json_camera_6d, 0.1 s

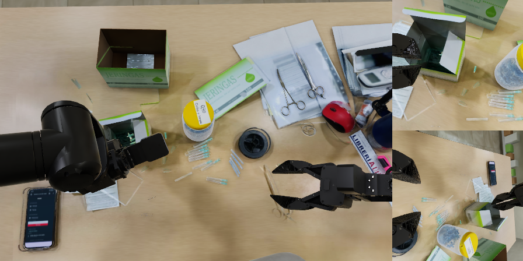R 182 124 781, -76 6 65, 13 -96 24, 49. L -189 53 849, -5 -8 100, 35 93 10, 8. Camera 967, 0 -24 -97
{"right": {"position": [0.182, 0.124, 0.781], "rotation": [-0.636, -0.269, -0.723, 0.131, -0.961, 0.242], "gripper": 0.049}, "left": {"position": [-0.189, 0.053, 0.849], "rotation": [0.935, -0.355, 0.014, 0.352, 0.931, 0.095], "gripper": 0.008}}

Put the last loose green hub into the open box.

{"right": {"position": [0.182, 0.124, 0.781], "rotation": [-0.636, -0.267, -0.724, 0.130, -0.962, 0.241], "gripper": 0.049}, "left": {"position": [-0.172, 0.060, 0.831], "rotation": [0.816, -0.578, -0.009, 0.575, 0.810, 0.115], "gripper": 0.008}}
